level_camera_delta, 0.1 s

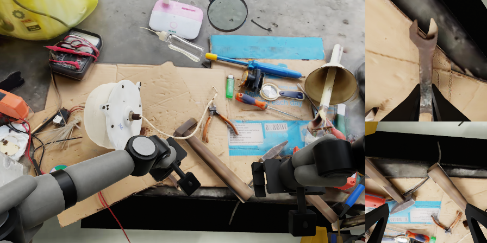R 245 654 162, -1 100 2, -100 0 -5, 89. L 3 823 244, 1 100 -1, -72 0 -69, 12. Camera 844, 6 90 42, 100 -6 0

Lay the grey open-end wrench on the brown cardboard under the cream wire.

L506468504500499501488
